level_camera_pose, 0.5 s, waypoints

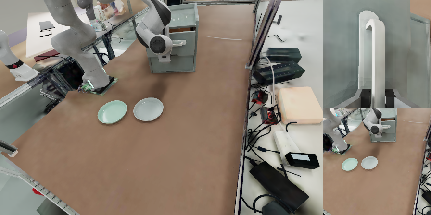R -10 389 846, 14 43 89, -6 90 -43, 15. Camera 645, -9 75 66, 99 12 0
R497597461514543589494590457015

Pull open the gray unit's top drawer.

R494597431512542590494591458000
